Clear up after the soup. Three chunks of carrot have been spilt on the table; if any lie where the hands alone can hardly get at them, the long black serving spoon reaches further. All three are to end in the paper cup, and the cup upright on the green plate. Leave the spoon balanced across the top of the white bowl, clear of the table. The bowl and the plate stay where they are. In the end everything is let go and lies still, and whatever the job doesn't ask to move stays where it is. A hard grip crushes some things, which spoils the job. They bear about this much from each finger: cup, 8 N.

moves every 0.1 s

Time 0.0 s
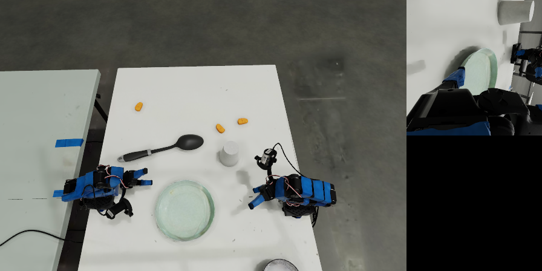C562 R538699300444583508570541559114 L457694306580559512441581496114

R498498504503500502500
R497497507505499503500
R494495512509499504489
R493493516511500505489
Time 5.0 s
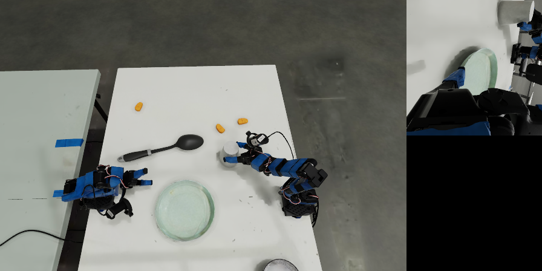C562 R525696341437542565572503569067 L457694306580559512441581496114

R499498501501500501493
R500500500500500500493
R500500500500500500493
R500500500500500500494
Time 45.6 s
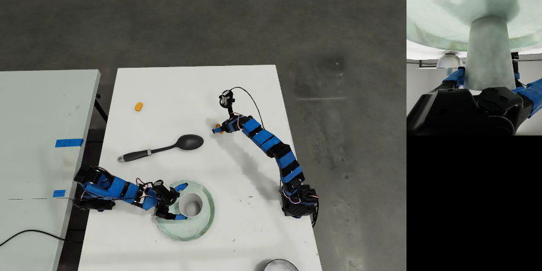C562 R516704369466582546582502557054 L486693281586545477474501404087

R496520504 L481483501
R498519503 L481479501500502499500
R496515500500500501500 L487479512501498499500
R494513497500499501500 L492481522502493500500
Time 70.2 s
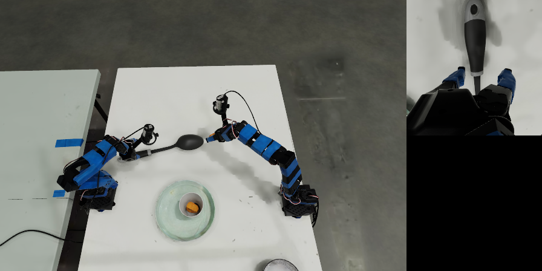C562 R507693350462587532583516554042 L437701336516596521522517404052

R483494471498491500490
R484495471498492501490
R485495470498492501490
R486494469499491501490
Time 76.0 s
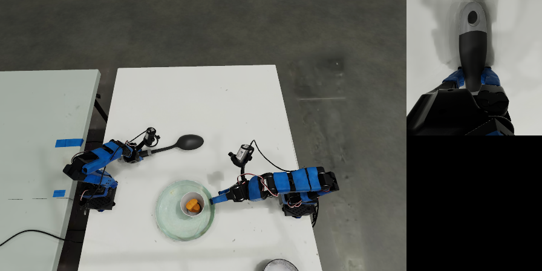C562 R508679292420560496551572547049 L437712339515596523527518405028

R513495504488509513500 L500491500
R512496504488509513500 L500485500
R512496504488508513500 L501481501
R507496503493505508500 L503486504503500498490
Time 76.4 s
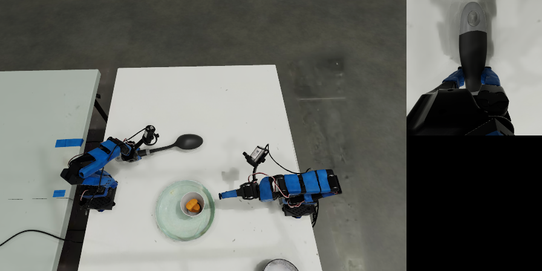C562 R513679293412547496544585528049 L436708338514597521527516405028

R504496503496503506500 L503488503503501498490
R505497503495504506500 L501488501
R505497503495503506500 L503487503
R504497502496503505500 L502488502
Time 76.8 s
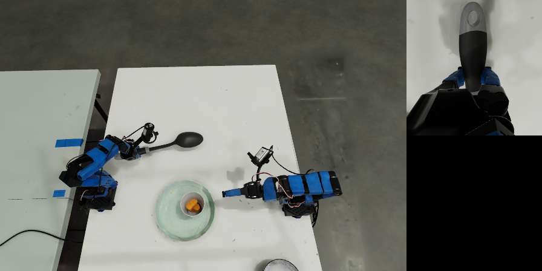C562 R515678294409542496540589521049 L436705338514597521527517405028

R503497502497502504500 L502490502
R503498502496502505500 L502491502
R505498502495503506500 L502490502
R505498502495503506500 L502489501
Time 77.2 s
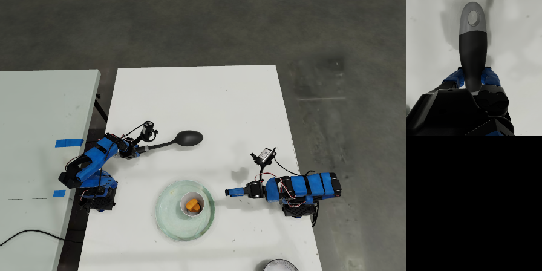C562 R517678294407535496535593513049 L436702338514597521527517405028

R503498502497502504500 L502492501
R501500502 L502495502
R500499502 L502496502
R500499502 L502496501
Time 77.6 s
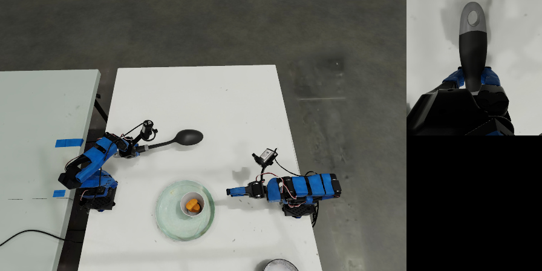C562 R517678294406533496533594511049 L437701339514597521527517405028

R500499502 L502497501
R500499502 L502497501
L501497501
hold
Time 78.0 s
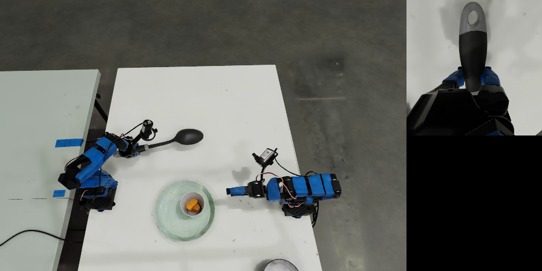C562 R517678294406533497533594511049 L437700339515596522527518405028

hold
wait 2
R498502501500501502500 L502494499501501499490
R497503503500501504500 L503488498503502498490
R495502504499502505500 L506480500506504496490
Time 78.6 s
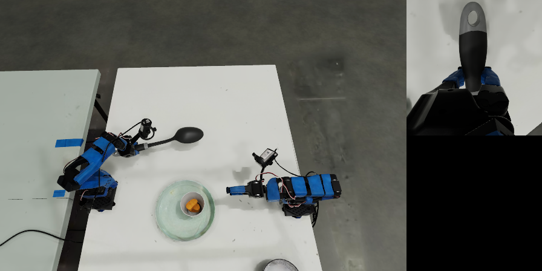C562 R517677295404527498527596510049 L437697339517595525526520406028

R493499504498502506500 L508476500507506496490
R492498505498503507504 L510471501508508495490
R491498506498503507500 L511469501509509495490
R490496507497504508505 L513468501510510495490
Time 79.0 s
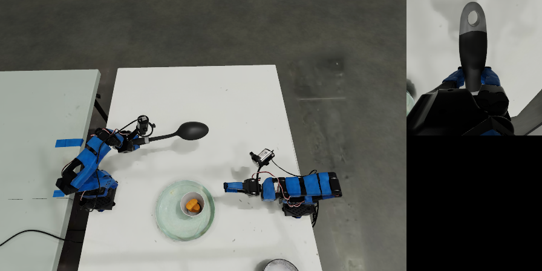C562 R513675297401515502515599506052 L441685340526590534518530406028

R489495507497503510500 L514469500510510495490
R489496508497503509500 L515470499511512494490
R490496508497503508500 L516472499511513495490
R491497507498503508500 L519473498511513494490
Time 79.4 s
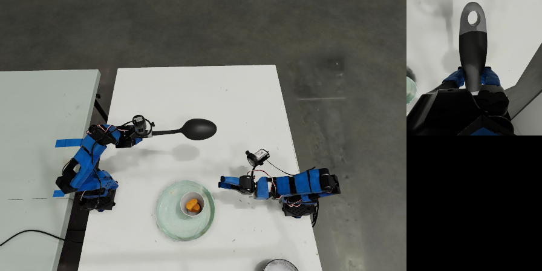C562 R509672300400499506499600501054 L447671340539581544506545411028

R491498506498502507500 L520474498511513494490
R493499505498502505500 L520478497512514494490
R495498504499501504500 L521481496512514494490
R497499502 L522484495511514494490
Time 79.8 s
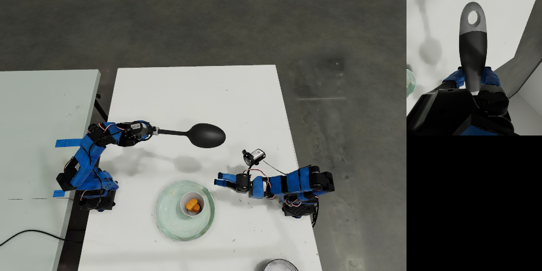C562 R506671302401492508492600499054 L455662339554570547494559420028

R499500501 L522484494512514494490
L522487492512514494490
L523489492512513494490
L523492490512513494490
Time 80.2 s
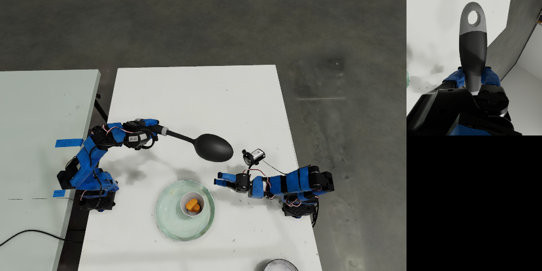C562 R506671302401492509492600499054 L463656337567557548486573433028

L523496489511513494490
L522497487511513494490
L522496486512513494490
L522498485512513493490
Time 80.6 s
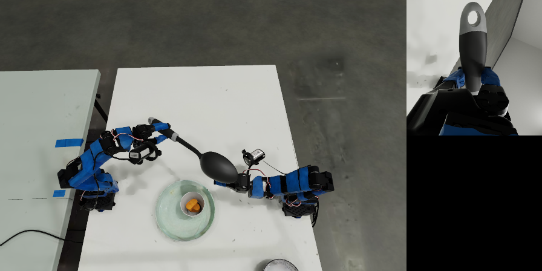C562 R506671302401492509492600499054 L474653332582539542483586452028

L522500484511512493490
L522503482511512493490
L521504481512512492490
L520506479512512492490
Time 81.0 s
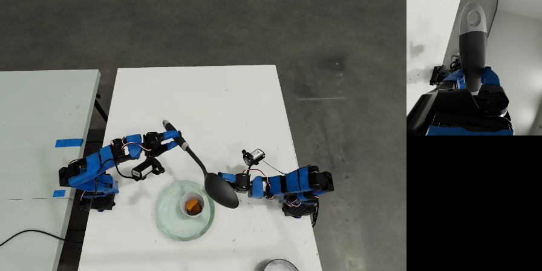C562 R506671302401492509492600499054 L482653325592521533488595472028

L520509478511511492490
L519513478510510491490
L518516479509509491490
L514519481508508493490
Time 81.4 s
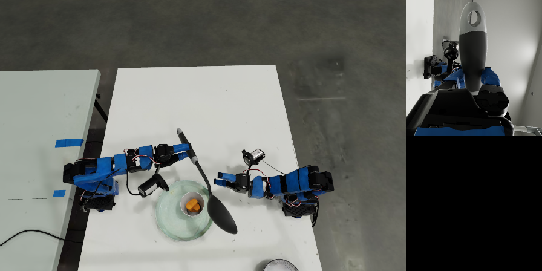C562 R506671302401492509492600499054 L490657317597503523499599489028

L510518485506506495490
L508515488504505497490
L506513490503504497490
L505511490503503497490
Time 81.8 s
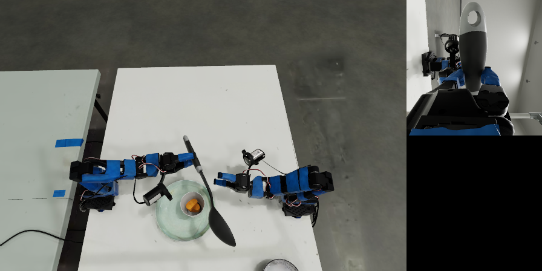C562 R506671302401492509492600499054 L493661314598496518505600494028

L504510492503503499490
L503508493502502499490
L502507494501502499490
L502507494501502498490
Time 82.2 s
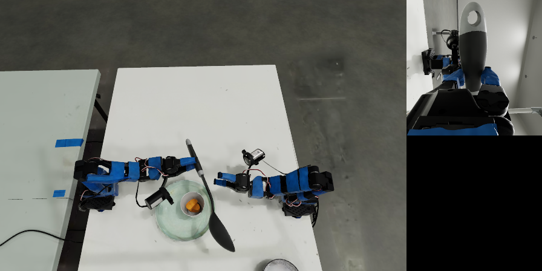C562 R506671302401492509492600499054 L495664311599492515508600498028

L503507494502502498490
L503508494502502499490
L501504495
L500501497
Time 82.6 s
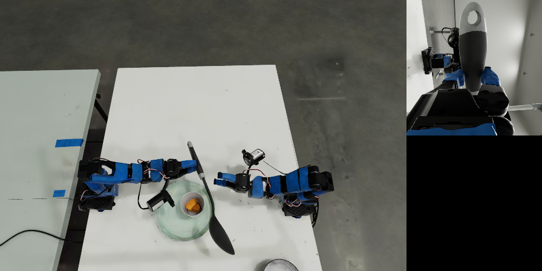C562 R506671302401492509492600499054 L495666310599491514509600499028

L500501497
L500500498
L500500498
L500501497
L500501498
hold
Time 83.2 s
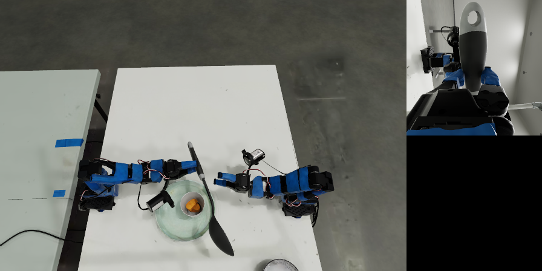C562 R506671302401492509492600499054 L495666310599490513510600499028

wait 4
R496502500
R493504501501500499500
R488502501
R485497501
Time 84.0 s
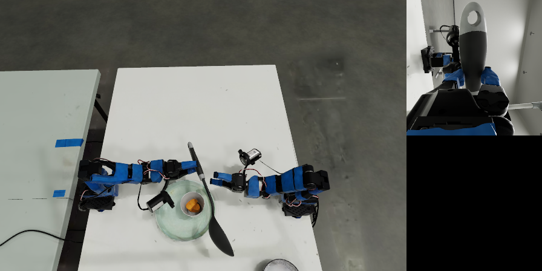C562 R503670302401490509490600499054 L495666310599491513510600499028

R490499500
R492501500499499498500
R491499500
R491499500
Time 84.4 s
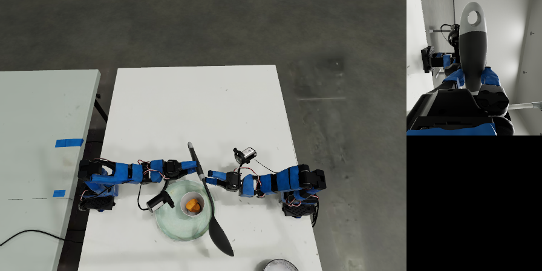C562 R499668303401490509490599499054 L495666310599491513510600499028

R492500499
R493501499
R493500499
R494500499
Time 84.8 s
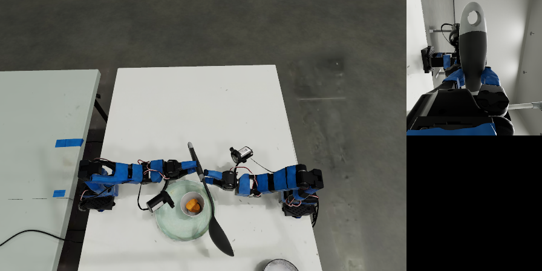C562 R496668303401490509490599499054 L495666310599491513510600499028

R494500499
R496501499500500498460
R499502499500500498460
R500502499500500499460
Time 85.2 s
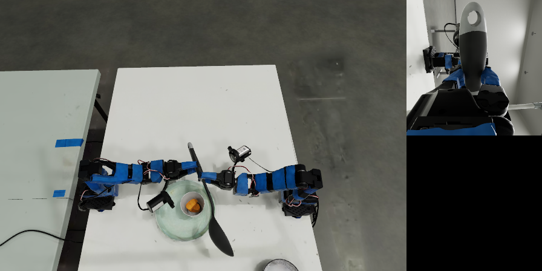C562 R495666303401489509489599499025 L495667310599492513509600499028

R500504498500499498475 L500498500
R500504498500499498475 L500498500
R500504499500500498475 L500498500
R500503499 L500498500
R500503500
R500503499
R500502500
R500502500
R500503500
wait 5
L500499500500500500521
L500499500500500500521
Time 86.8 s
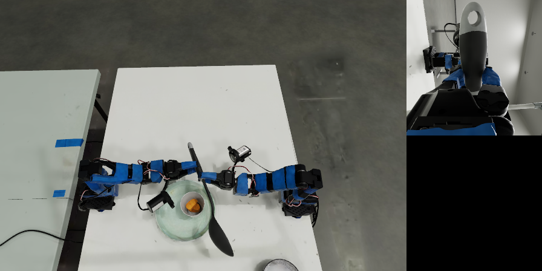C562 R495666303401489509489599499025 L495667310599492513508600499036

L500499501500500500518
L500500500500500500505
hold
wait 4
L495501498
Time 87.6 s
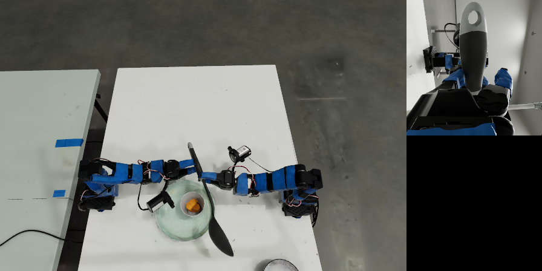C562 R495666303401489509489599499025 L495667310599492513508600499048

L491503496499501501500
L485504497
R500498500 L481505498
R500497495503498501490 L477510497500500503500
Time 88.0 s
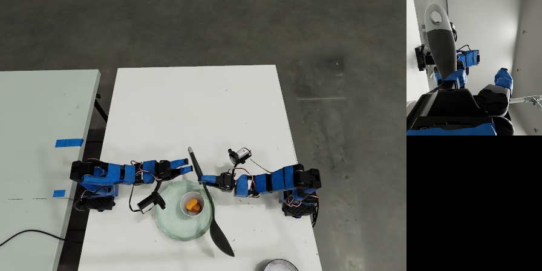C562 R495672303400499508499600498025 L490663308598485512515599500048

R500489489506496504490 L475522498499500511500
R501489482507494501490 L476520498499500513500
R501489475507491498490 L477520497499500515500
R503488469509489497490 L479518498499500515500
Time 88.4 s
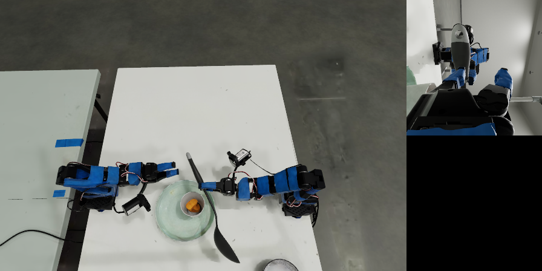C562 R495672298400504502504600506025 L480667307599496512504600499048

R504487466510487497490 L482517498499500514500
R506486465510486497490 L484516498499500514500
R507486465510486497490 L485516499499500514500
R508484466510485500490 L485515499499500513500
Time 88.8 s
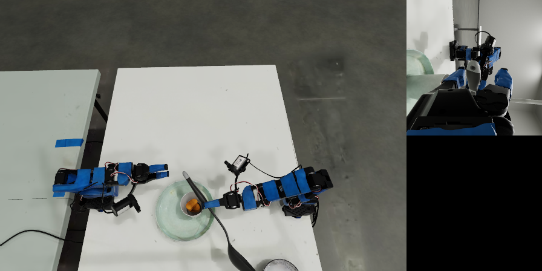C562 R498673284403520485516596524025 L473670306599511512489599497048

R509485467510485500490 L486517498499500514500
R510486468510485500490 L488513498499500512500
R511486469510485500490 L489512499499500511500
R512487470509485500490 L491511499499500510500
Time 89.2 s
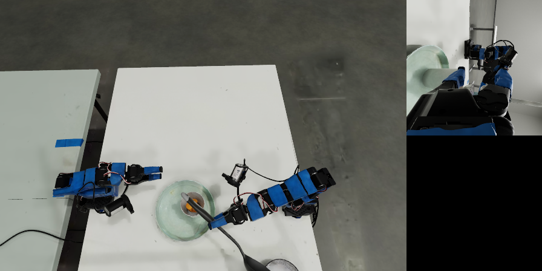C562 R503673270412534468517588545025 L466674305596525511475597496048

R513488471509485501490 L494509499499500508500
R515489472509484502490 L497509499499500506500
R516490473509484501490 L499510500499500505500
R516491474509484501490 L500509500500500505500
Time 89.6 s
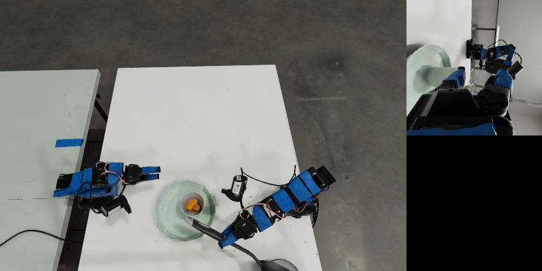C562 R510674260422545456510578562025 L465673305596527511474596495048

R517491474508484502490 L500510500500500506500
R518493476508484502490 L500511500499500506500
R518493477508484502490 L500510500499500505500
R519495478508484502490 L500507500500500504500
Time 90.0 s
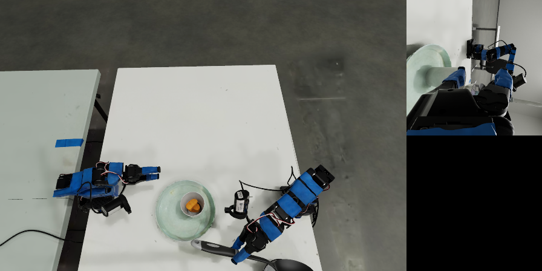C562 R518675251435555448497567574025 L465674305596527511473596495048

R519496479508484502490 L500506500500500503500
R520498480508484502490 L500504500
R520498480508483502490 L500503500
R521500482508483502490
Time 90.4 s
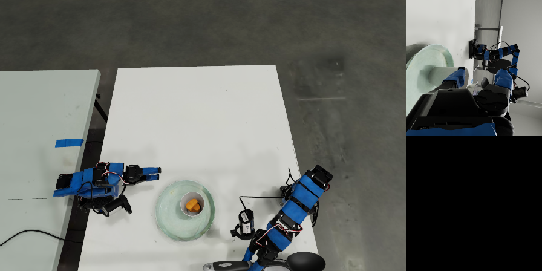C562 R527678244448565444480554581025 L465675305595529511471596495048

R521500483507483502490
R522502485507483502490
R522502484507483502490
R522502486507483502490
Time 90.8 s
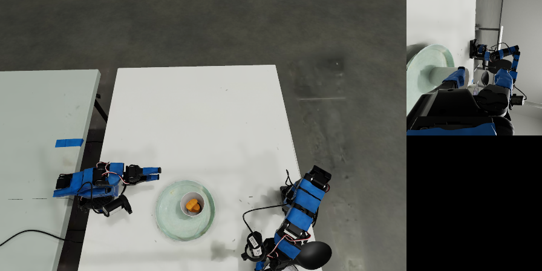C562 R535682239460572444463544582025 L465675305595529511471596495048

R523503487507482503490
R522504488506483503490
R521503489505484502490
R519504490504485503490
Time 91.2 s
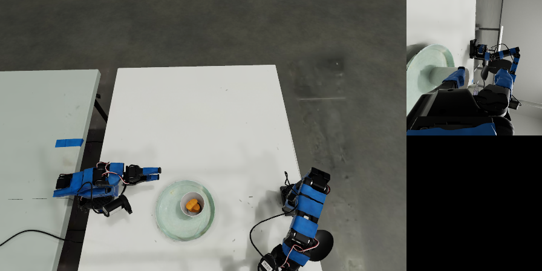C562 R545686236474580446442531575025 L465675305595529511471596495048

R517505491503486503490
R515509493503488502490
R513510493502490502490
R507503494499494502490
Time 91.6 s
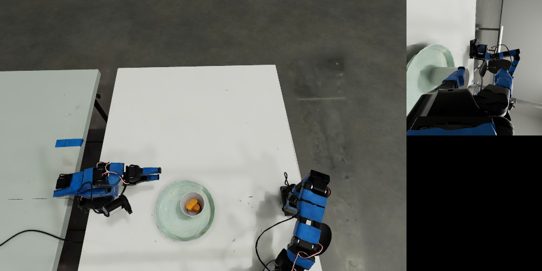C562 R551692234481584450432525569025 L465675305595530511471596495048

R503503495498497502490
R502504495497497502490
R502504496498497502490
R501502495497498502490
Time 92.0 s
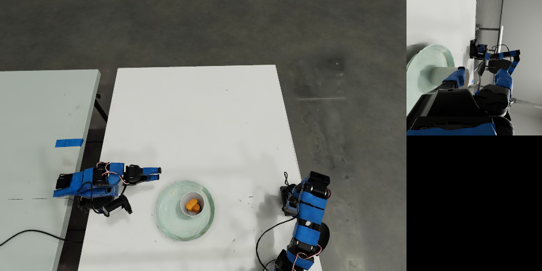C562 R552695234482585451430524567025 L465675305595530511471596495048

R500501495496499502490
R500502496497499501490
R500500496497499501490
R500500495497499501490
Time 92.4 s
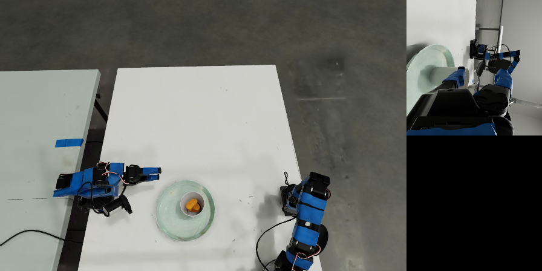C562 R552696233481583448429525566025 L465675305595530511471596495048

R500502496497499501490
R500501497498499501515
R500501499499499501515
R500500499499499500513
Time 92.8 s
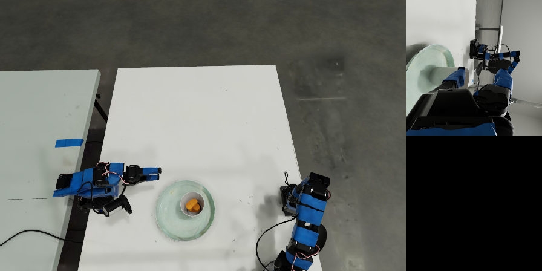C562 R552697233481583448429525566036 L465675305595530511471596495048

R500498497
R500497497
R500497497
R500498498
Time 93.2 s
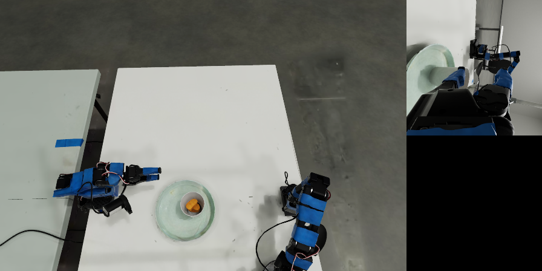C562 R552697233481583447429525566039 L465675305595530511471596495048

R500498498
R500498499
hold
hold
R500499503501500500500
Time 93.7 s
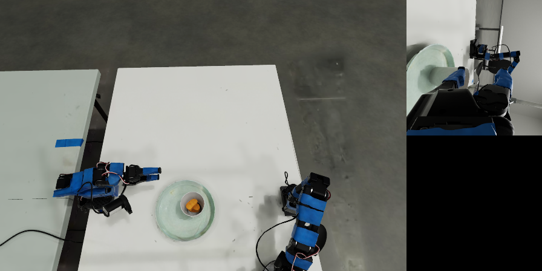C562 R552697233481582447429525565039 L465675305595530511471596495048

R501497507
R500488508
R499483510501502500500
R497477511499504500500
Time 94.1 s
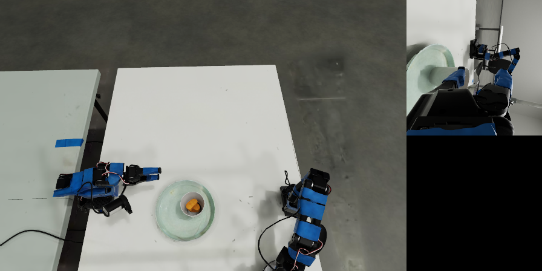C562 R553693236481583448428524565039 L465675305595530511471596495048

R495474513499505500500
R488475517499509500507
R483479521499513500507
R482484523499514500510
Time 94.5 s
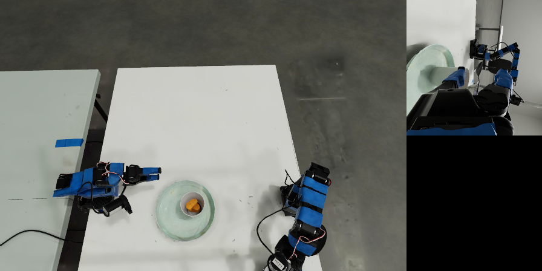C562 R549685242476583450435524572045 L465675305595530511471596495048

R485488521499512500506
R488491518500510500500
R491492515500509500500
R493494513500507500500
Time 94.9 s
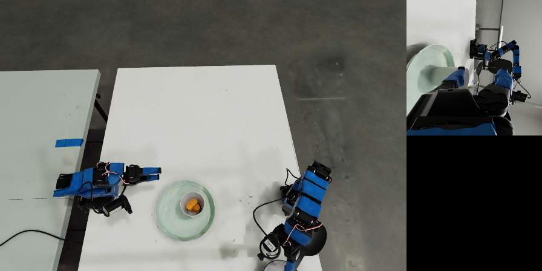C562 R544681249469583454446524580050 L465675305595530511471596495048

R494495511500506500500
R495496509500505500500
R495496508500505500500
R496497508500505500500
